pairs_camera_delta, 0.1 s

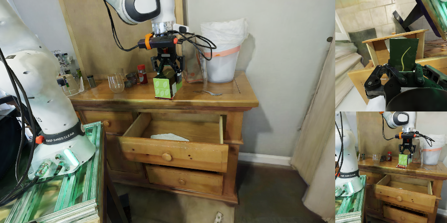R 9 -135 692, 10 86 50, -90 -13 41, 67. Camera 354, -11 -87 -47

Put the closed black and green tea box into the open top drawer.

position x=+40 y=+31 z=+6 rotation rx=-1.5 ry=+0.3 rz=-0.5 grip=-40
